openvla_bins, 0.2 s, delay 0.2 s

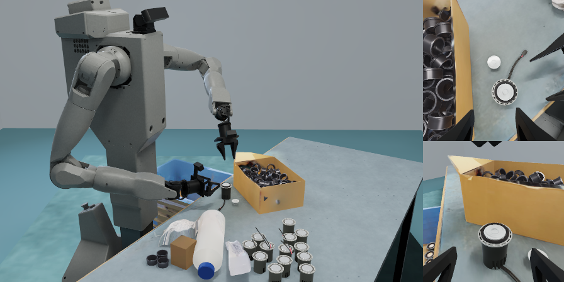R 8 186 1916, 80 -10 60, 60 27 -75, 71. L 80 73 1947, 14 97 -19, -97 9 -23, 41. Camera 929, 0 -94 -34

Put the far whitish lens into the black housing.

done
